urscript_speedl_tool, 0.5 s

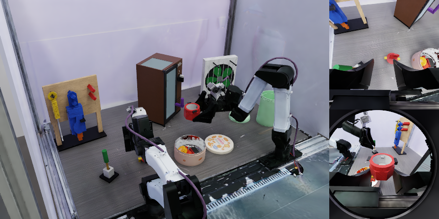R 126 690 1084, -94 -11 -33, -33 -4 94, 66. L -109 717 922, -25 40 88, 96 -1 28, 59. Camera 853, 0 52 85, 100 0 0

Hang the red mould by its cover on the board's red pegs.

speedl(in_tool([0.000, 0.000, 0.000, 0.00, 0.00, 0.00]), a=5) # right
rq_move(180) # right
speedl(in_tool([-0.027, 0.090, 0.012, -0.23, -0.05, 0.13]), a=5) # left
rq_move(81) # left
